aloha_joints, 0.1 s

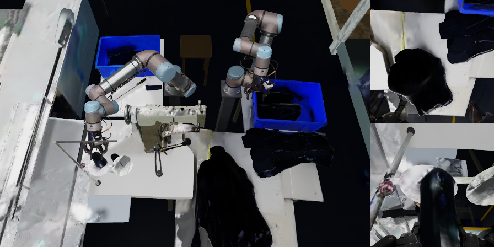R joints 43 -62 68 -129 -59 -37, 740 -633 597, 71 0 -71, 0 100 0, 54. L joints 72 -127 111 -102 -82 -14, 372 287 653, 49 -1 -87, 2 100 0, 88. Camera 1272 -132 2087, -45 0 -89, -2 100 1
[1.255, -2.210, 1.936, -1.782, -1.432, -0.250, 1.00, 0.743, -1.091, 1.182, -2.252, -1.031, -0.648, 0.61]

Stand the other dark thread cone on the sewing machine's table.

[1.255, -2.210, 1.936, -1.782, -1.432, -0.250, 1.00, 0.744, -1.087, 1.180, -2.252, -1.032, -0.647, 0.16]
